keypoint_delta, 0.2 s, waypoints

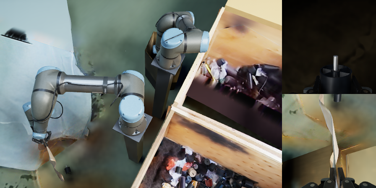R -653 1662 404, 21 76 -62, 89 11 43, 7. L 263 1993 1284, -8 98 -19, -11 19 98, 48. Camera 2197, 0 90 43, 100 0 0

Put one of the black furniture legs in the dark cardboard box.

R501500501505501501492499495 L500513499502497485498503515
